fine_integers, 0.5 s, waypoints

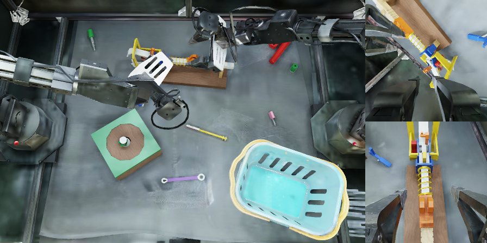R 214 -7 119, 8 81 -58, 100 -8 3, 61. L 136 92 177, 67 -10 -74, -46 72 -52, 19. Camera -248 -5 862, 32 2 -95, 2 -100 -2
21378,-654,11912,-17232,-16119,-9167,6119,13644,9199,17700,-8679,22963,-4631,1902

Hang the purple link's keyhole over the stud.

21390,-1148,11956,-16870,-15527,-9484,6160,9158,5884,18089,-13304,23063,-6087,2952
